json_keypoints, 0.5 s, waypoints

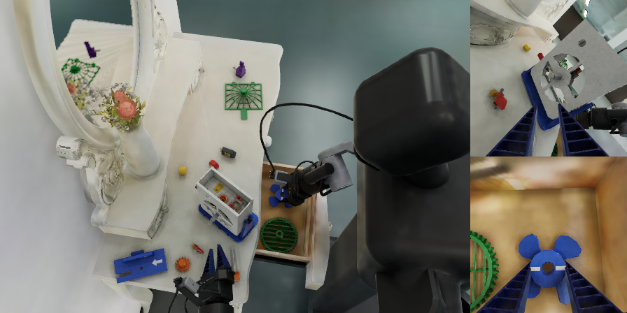R 194 -231 -119, 51 -2 -86, -2 -100 1, 46. L 377 52 91, 23 -96 -14, -64 -26 73, 31. Camera 280 334 1124, 7 -49 -87, -99 -14 0
{"right": {"points": [132.6, -228.8, -16.2, 194.6, -198.2, -119.7, 193.3, -264.1, -118.9]}, "left": {"points": [348.8, 167.6, 107.9, 360.5, 45.4, 109.3, 393.2, 58.9, 72.0]}}

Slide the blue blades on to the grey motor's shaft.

{"right": {"points": [93.0, -241.5, 80.2, 174.1, -192.3, 6.1, 172.2, -209.2, -4.5]}, "left": {"points": [348.7, 167.5, 107.8, 360.5, 45.4, 109.5, 393.4, 59.0, 72.0]}}
